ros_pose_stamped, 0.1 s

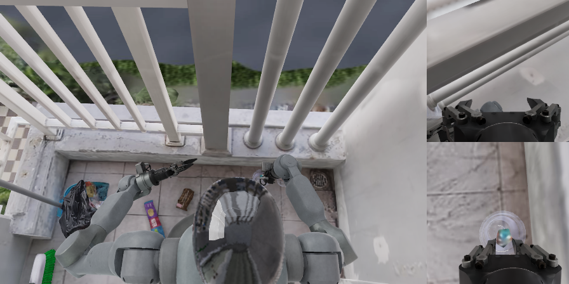R 385 -198 101, 11 15 -98, 99 -9 10, 28. L 368 128 396, 29 -92 26, -50 9 86, 96. Camera -4 30 1555, 37 2 -93, 1 -100 -1
right_pose: {position: {x: 0.3849, y: -0.1980, z: 0.1008}, orientation: {x: -0.733, y: -0.674, z: -0.091, w: 0.017}}
right_gripper: {position: 0.0277}
left_pose: {position: {x: 0.3680, y: 0.1275, z: 0.3962}, orientation: {x: 0.606, y: -0.048, z: 0.300, w: 0.735}}
left_gripper: {position: 0.0959}

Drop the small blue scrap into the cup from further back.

right_pose: {position: {x: 0.3863, y: -0.1960, z: 0.0803}, orientation: {x: -0.734, y: -0.672, z: -0.091, w: 0.021}}
right_gripper: {position: 0.0175}
left_pose: {position: {x: 0.3681, y: 0.1275, z: 0.3962}, orientation: {x: 0.606, y: -0.048, z: 0.300, w: 0.735}}
